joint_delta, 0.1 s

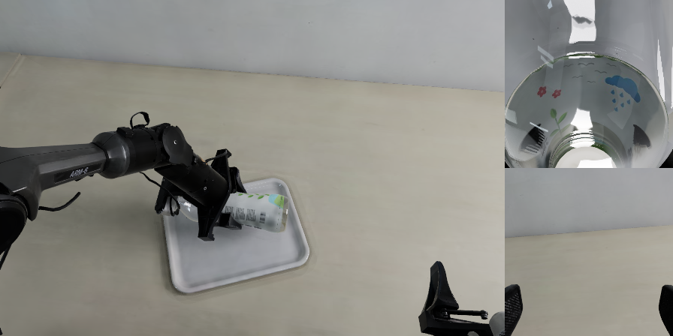R joints 2 1 -1 -10 17 14, 181 -307 203, 99 -2 -17, -3 -100 -7, 99. L joints -27 111 -65 -41 38 -85, 311 37 71, 7 -47 -88, 99 -3 10, 60. Camera -8 -33 702, 55 7 -83, 12 -99 0

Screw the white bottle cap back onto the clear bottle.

R500500500500500500501 L502516510470513496460
